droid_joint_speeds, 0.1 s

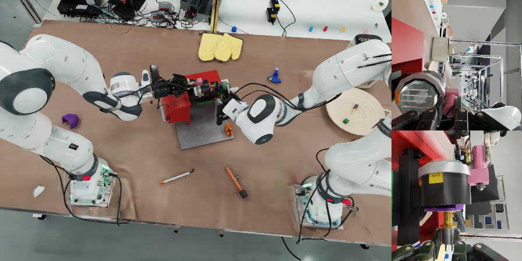R joints -23 28 84 -145 -142 116 51, 380 -26 238, 83 49 -26, 25 9 96, 18. L joints -16 -6 -23 -157 -143 112 69, 348 84 285, 30 -95 -1, 6 1 100, 18. Camera -283 28 1110, 44 3 -90, 9 -100 1

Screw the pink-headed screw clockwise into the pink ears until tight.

[0.39, 0.03, -0.32, -0.05, -0.20, -0.45, 0.17, 1.00, 0.00, 0.00, 0.00, 0.00, -0.01, 0.00, -0.01, 1.00]
